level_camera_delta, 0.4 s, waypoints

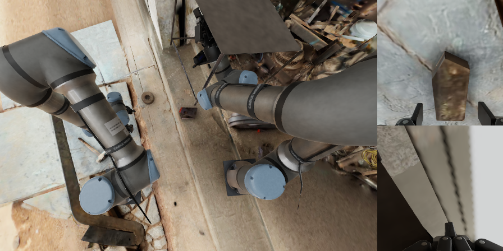R 45 413 514, -53 -64 55, -55 -23 -80, 0. L -403 1025 199, -11 87 -47, 97 0 -22, 70. Camera 1054, 4 97 25, 100 -4 0

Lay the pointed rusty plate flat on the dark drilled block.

R501497501501500501501 L500505498500500500501
